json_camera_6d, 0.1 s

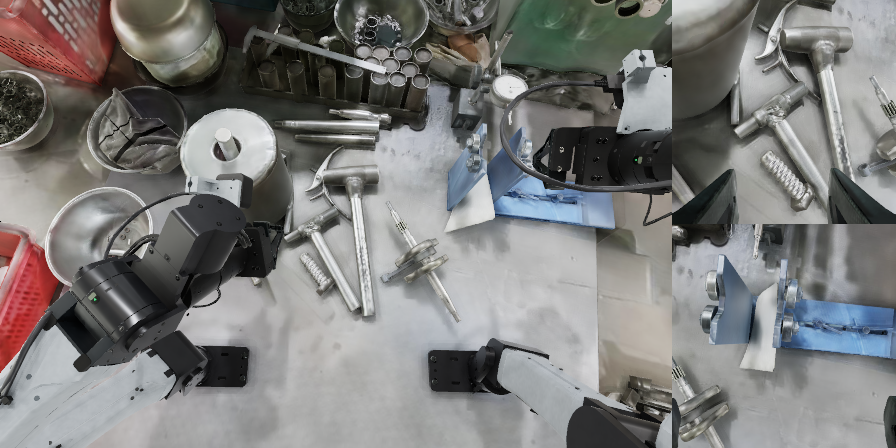R 309 -81 465, 0 -18 98, 100 1 1, 98. L -109 13 549, 33 -29 90, 94 -1 -35, 45. Camera 730, -1 -30 -95
{"right": {"position": [0.309, -0.081, 0.465], "rotation": [0.013, -0.984, -0.176, 1.000, 0.012, 0.006], "gripper": 0.098}, "left": {"position": [-0.109, 0.013, 0.549], "rotation": [-0.111, -0.958, -0.266, 0.937, -0.012, -0.349], "gripper": 0.045}}

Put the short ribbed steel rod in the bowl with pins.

{"right": {"position": [0.309, -0.081, 0.465], "rotation": [0.013, -0.984, -0.177, 1.000, 0.012, 0.006], "gripper": 0.098}, "left": {"position": [-0.077, 0.041, 0.581], "rotation": [-0.304, -0.952, -0.028, 0.933, -0.292, -0.208], "gripper": 0.039}}
